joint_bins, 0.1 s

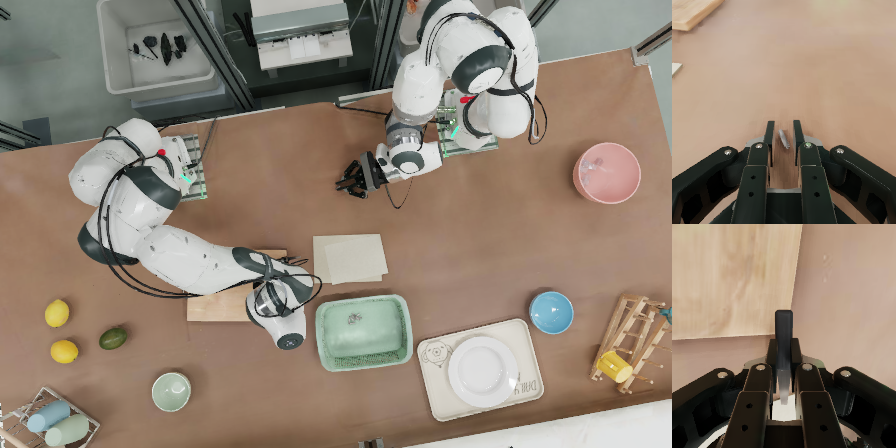R joints 32 31 5 -110 16 109 118, 336 -176 64, -58 -5 -82, -82 2 58, 12. L joints -109 26 33 -156 -165 119 164, 117 48 24, 4 -87 -49, -100 -4 0, 19. Camera 344 -4 1380, -7 1 -100, 18 98 0

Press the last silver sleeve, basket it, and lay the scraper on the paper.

128 128 128 128 128 128 128 0 129 127 127 128 128 128 129 53
